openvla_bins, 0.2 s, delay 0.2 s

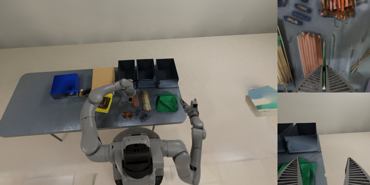R 432 59 1323, 7 -53 84, 100 5 -5, 118. L -81 53 1494, -2 32 95, -100 7 -4, 4. Camera 1325, -1 -56 -83

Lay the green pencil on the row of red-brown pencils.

128 128 128 128 128 128 254 136 127 131 128 127 125 0
